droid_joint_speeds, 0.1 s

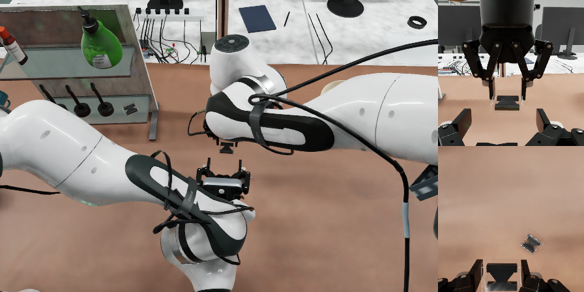R joints 53 30 -7 -90 6 120 49, 465 -18 181, -1 0 -100, -8 -100 0, 52. L joints -21 45 -57 -123 123 84 -140, 398 -11 191, 98 -7 -21, -7 -100 2, 85. Camera 14 2 887, 53 0 -85, 2 -100 1

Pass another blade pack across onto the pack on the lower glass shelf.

[0.01, 0.00, -0.01, 0.00, 0.01, 0.00, 0.00, 0.87, -0.01, -0.01, 0.02, 0.00, -0.01, 0.01, 0.00, 0.06]
